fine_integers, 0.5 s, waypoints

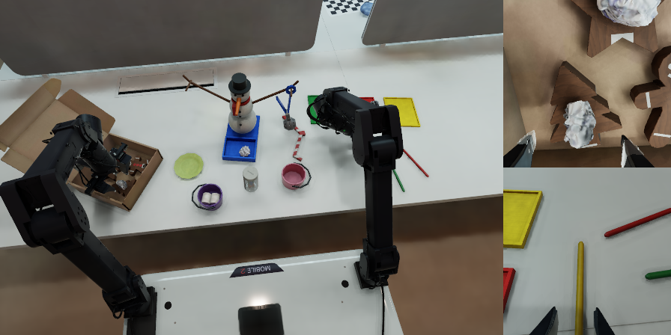R 413 -426 48, -9 -86 -50, -100 10 1, 26. L 337 376 61, 2 3 -100, 86 -51 0, 58. Camera -101 5 824, 49 -3 -87, -11 -99 -2
41282,-42552,4833,14961,-16467,8529,2631,33676,37580,6140,-27154,-15463,-471,5809

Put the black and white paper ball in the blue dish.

41283,-42564,4850,14957,-16491,8528,2568,33856,37617,3409,-27167,-15459,-496,5768
